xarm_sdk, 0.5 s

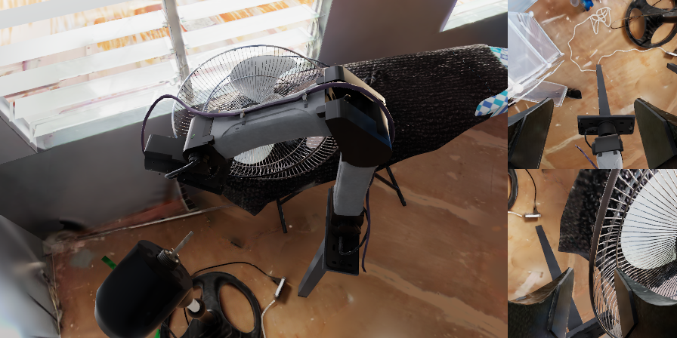R 304 -362 94, 18 -46 -87, -16 -89 44, 44. L 276 356 305, 44 -1 -90, -1 -100 0, 87. Camera 157 12 756, 10 -51 -85, -98 -18 0
right.set_servo_cartesian([304.3, -362.4, 93.9, 153.4, -13.3, -3.7])
right.set_gripper_position(431)
left.set_servo_cartesian([275.7, 356.0, 305.4, 179.7, -26.3, -0.6])
left.set_gripper_position(850)

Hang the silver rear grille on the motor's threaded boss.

right.set_servo_cartesian([308.3, -367.1, 86.4, 154.2, -13.5, -3.1])
right.set_gripper_position(421)
